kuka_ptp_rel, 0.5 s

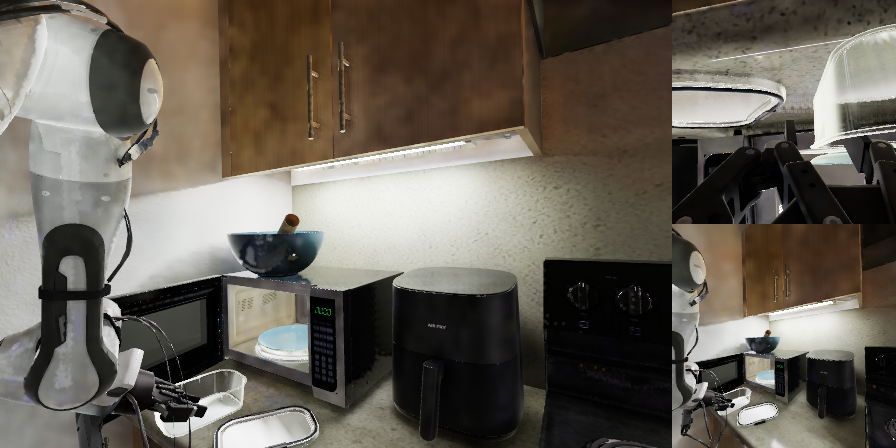R joints 21 30 19 -130 -106 121 159, 525 236 55, 77 -35 -54, 45 89 7, 40. Camera 6 -293 425, 93 37 0, 37 -93 -2

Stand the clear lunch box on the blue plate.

PTP_REL {A1 -0.21, A2 0.00, A3 0.20, A4 -0.04, A5 -0.03, A6 -0.08, A7 -0.04}
GRIP(40.2)
